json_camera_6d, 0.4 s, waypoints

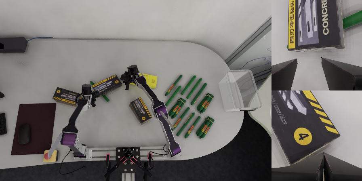R -111 -90 1367, -68 -6 74, 11 -99 3, 0. L -316 12 1285, -6 -27 96, 35 90 28, 38. Camera 1301, 5 -33 -94
{"right": {"position": [-0.111, -0.090, 1.367], "rotation": [-0.729, -0.103, -0.677, 0.113, -0.993, 0.029], "gripper": 0.000}, "left": {"position": [-0.316, 0.012, 1.285], "rotation": [0.936, -0.350, -0.046, 0.349, 0.895, 0.277], "gripper": 0.038}}

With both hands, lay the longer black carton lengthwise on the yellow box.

{"right": {"position": [-0.113, -0.086, 1.373], "rotation": [-0.729, -0.106, -0.677, 0.115, -0.993, 0.032], "gripper": 0.000}, "left": {"position": [-0.314, 0.017, 1.300], "rotation": [0.935, -0.353, -0.046, 0.351, 0.896, 0.272], "gripper": 0.037}}
